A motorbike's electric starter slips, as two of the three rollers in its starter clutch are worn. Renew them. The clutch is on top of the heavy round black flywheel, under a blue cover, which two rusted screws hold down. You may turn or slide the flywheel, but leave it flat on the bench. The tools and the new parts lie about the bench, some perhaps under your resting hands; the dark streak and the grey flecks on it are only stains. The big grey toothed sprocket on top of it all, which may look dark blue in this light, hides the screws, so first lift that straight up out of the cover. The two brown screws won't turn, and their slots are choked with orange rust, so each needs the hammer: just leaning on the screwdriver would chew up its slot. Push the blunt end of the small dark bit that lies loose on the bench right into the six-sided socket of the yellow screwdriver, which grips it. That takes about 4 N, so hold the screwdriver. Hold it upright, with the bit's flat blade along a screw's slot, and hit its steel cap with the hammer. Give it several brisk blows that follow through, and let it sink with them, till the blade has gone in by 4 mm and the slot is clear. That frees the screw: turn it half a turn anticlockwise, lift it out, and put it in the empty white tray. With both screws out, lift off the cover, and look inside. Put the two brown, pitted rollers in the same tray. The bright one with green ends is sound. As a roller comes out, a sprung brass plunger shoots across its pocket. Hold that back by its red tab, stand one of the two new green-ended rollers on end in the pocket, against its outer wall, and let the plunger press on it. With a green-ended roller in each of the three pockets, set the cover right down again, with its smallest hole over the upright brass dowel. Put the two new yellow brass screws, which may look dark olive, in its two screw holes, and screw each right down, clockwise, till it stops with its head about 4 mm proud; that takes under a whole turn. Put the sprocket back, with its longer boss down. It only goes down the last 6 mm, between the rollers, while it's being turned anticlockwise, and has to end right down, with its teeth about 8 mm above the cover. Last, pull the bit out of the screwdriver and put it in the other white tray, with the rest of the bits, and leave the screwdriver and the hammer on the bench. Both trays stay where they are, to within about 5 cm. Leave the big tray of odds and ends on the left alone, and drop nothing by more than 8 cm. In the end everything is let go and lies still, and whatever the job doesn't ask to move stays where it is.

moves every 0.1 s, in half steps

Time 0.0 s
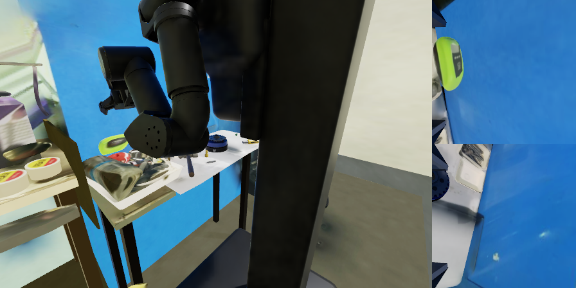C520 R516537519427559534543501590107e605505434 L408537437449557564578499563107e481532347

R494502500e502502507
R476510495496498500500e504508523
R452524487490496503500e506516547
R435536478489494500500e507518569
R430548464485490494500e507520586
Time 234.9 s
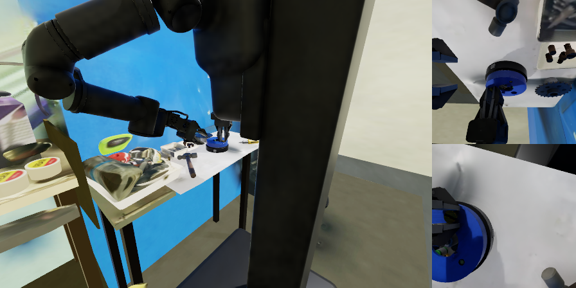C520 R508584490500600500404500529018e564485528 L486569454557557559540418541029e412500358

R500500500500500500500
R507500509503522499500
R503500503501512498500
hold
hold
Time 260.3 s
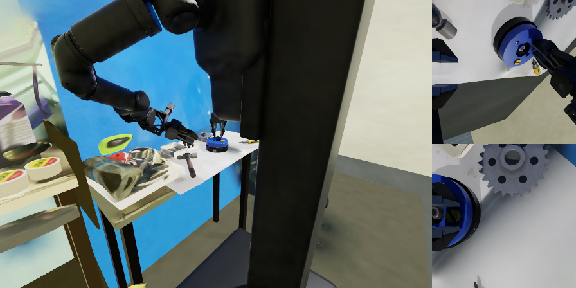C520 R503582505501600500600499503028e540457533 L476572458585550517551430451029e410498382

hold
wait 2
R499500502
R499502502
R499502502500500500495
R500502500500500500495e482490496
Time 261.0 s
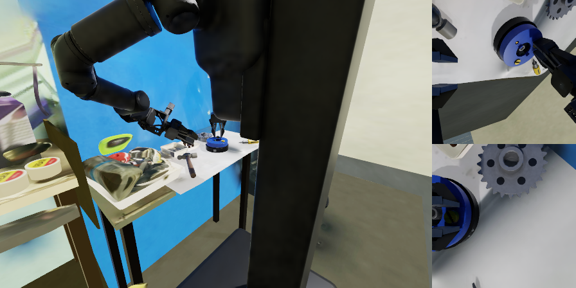C520 R503583506501600500600499503027e539457533 L476572458585550517551430451029e410498382

R500500500500500500491e484488496
R499498502500500500491
R499500502500500500491
R502500501500500500491
R501500503500500500492
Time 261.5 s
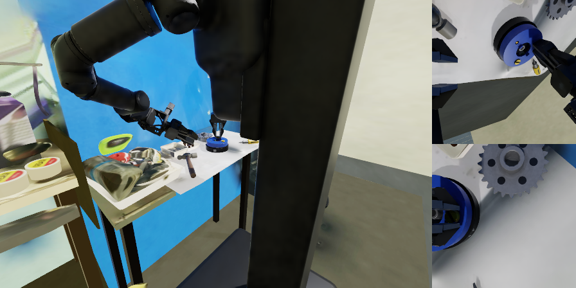C520 R503583506501600500600499503018e537456532 L476572458585550517551430451029e410498382

R499500502500500500495
R499500502500502500506
R499502502500548500500
R499502502500596500500
R500502500499612502500
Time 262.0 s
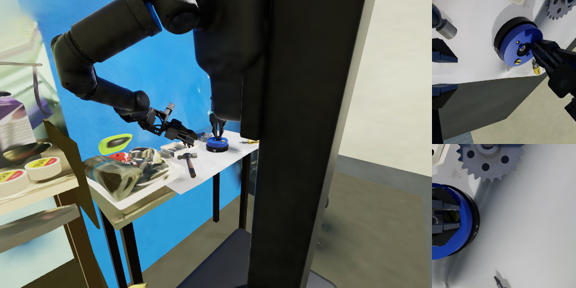C520 R503583506501600500591499459018e543463533 L476572458585550517551430451029e410498382

R496502499499612502500e542572496
R496502499499604502500e528562493
R496500499500570500500
R498502499500572500500
R498502499500554500500
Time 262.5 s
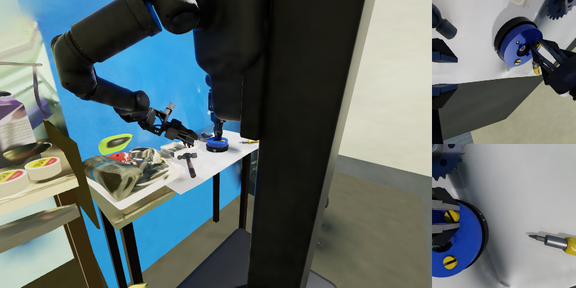C520 R503583506500600501540501408018e551476532 L476572458585550517551430451029e410498382

R500502500498568499500
R500502500498598499500
R500504500497612501500
R501504503499612502500
R502502501500612500500
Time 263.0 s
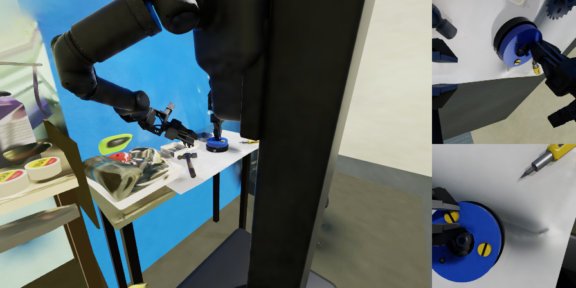C520 R502583506500600500451500413018e562480530 L476572458585550517551430451029e410498382

R502502501500612500500
R503502499499600502500
R503500499499588502500
R503498499500584500500
R503498499500584500500e510506495
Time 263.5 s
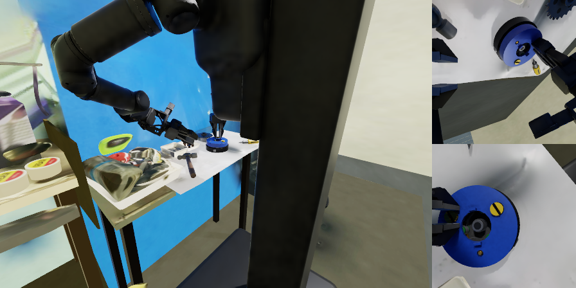C520 R502584506500600500401500483018e572483527 L476572458585550517551430451029e410498382

R503500499500584500500
R501498498500584500500
R499498497500584500500
R500500500500500500500
R500500500500500500500
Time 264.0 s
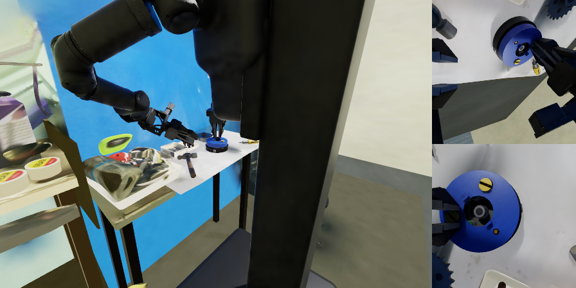C520 R502584506500600500405500531018e571486526 L476572458585550517551430451029e410498382

R507500505501522498500
R504500501501510498500
hold
hold
R501500503500502500514
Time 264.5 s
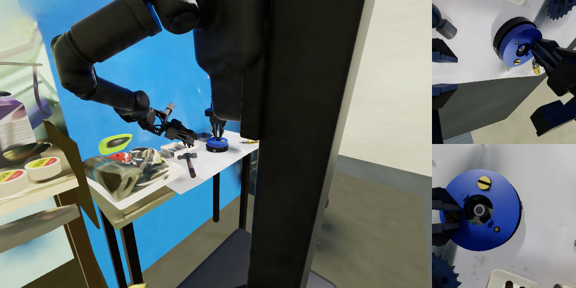C520 R503584506501600500407501537019e571486526 L476572458585550517551430451029e410498382

R501500503500502500510
R499500502500500500507
hold
hold
hold
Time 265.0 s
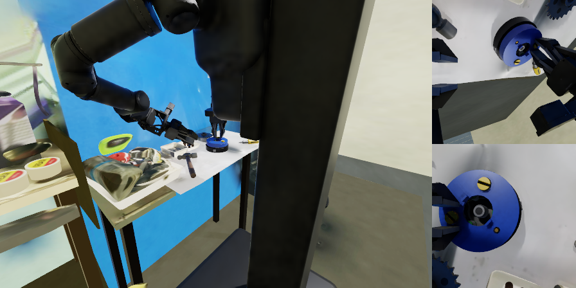C520 R503584506501600499407501537027e571486526 L476572458585550517551430451029e410498382

R499474502502500501528
R499448502502500501528
R497436503501500503519
R496436505501502503505
R498462506
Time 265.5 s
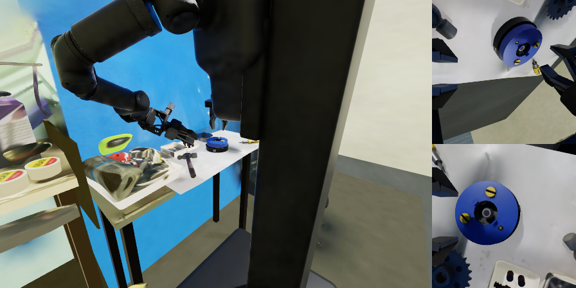C520 R503573506501600500407501538054e574482526 L476572458585550517551430451029e410498382

R497488503
hold
hold
R497500501500498500500e499498502
R487506500499492502500e492500504
R473514499499484504500e481500506
